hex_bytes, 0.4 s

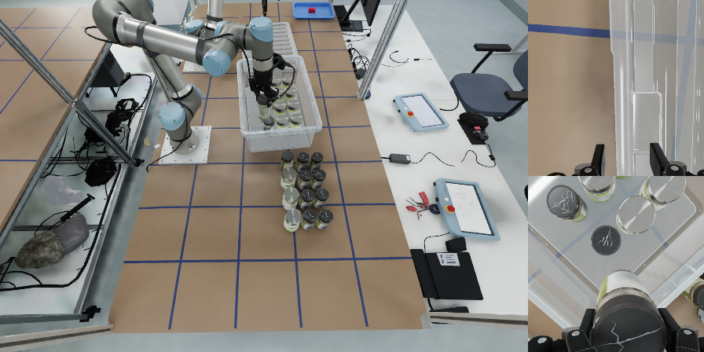R -12 705 773, 0 100 0, 78 -1 -63, 58. L -10 900 1934, 0 100 -1, 10 -1 -99, 44. Camera 997, -1 87 50, 100 2 0

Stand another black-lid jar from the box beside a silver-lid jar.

34AABB89A8127F63ECCE88008008008008008007EF
